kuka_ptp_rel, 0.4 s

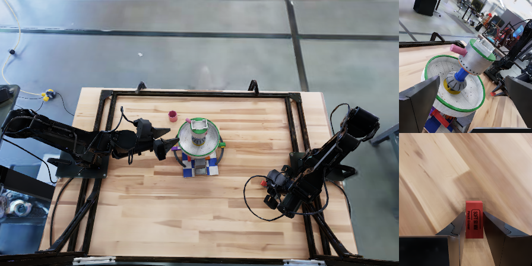R joints 52 78 26 -35 30 85, -85 -285 23, 28 42 -87, 82 -57 0, 19. L joints -7 62 31 15 -32 -42, 44 105 234, 42 -87 -24, -69 -49 53, 79. Camera -314 6 1024, 42 0 -91, 1 -100 1

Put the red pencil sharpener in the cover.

R: PTP_REL {A1 -5.81, A2 -0.96, A3 11.70, A4 -10.20, A5 -3.62, A6 -9.18}
R: GRIP(0.0)
L: GRIP(79.6)
